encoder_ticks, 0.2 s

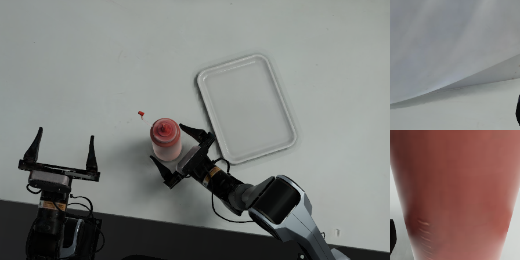R joints 61 126 -42 0 -64 0, 254 109 61, 51 83 -25, 85 -52 0, 100. L joints 0 -2 -1 6 5 3, 183 309 253, 100 3 4, 4 -99 -17, 100. Camera -76 -7 1434, 26 4 -96, 17 -99 0
2739,3477,1570,2052,1319,2046,100,2046,2027,2038,2121,2110,2081,100

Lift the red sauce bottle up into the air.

2741,3484,1558,2054,1337,2044,59,2046,2027,2038,2121,2110,2081,100
